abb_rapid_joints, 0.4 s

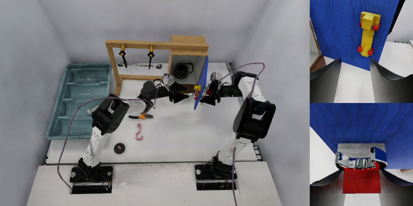R joints -17 104 83 -77 -68 -99, 342 -257 185, 22 91 -36, 97 -23 0, 46. L joints -41 129 79 62 42 -13, 366 -169 194, 11 -98 17, -99 -10 8, 52. Camera -167 10 942, 53 -2 -85, -2 -100 1
T_ROB_R: MoveAbsJ [-16.8,104.1,82.6,-77.4,-68.5,-99.3], vmax, fine, tool0;
T_ROB_R: g_MoveTo 46.0;
T_ROB_L: MoveAbsJ [-41.4,129.5,79.2,62.5,42.1,-13.1], vmax, fine, tool0;
T_ROB_L: g_MoveTo 51.9;

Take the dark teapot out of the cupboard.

T_ROB_R: g_MoveTo 0.8;
T_ROB_L: MoveAbsJ [-44.0,123.9,70.7,60.3,18.7,-7.3], vmax, fine, tool0;
T_ROB_L: g_MoveTo 75.5;
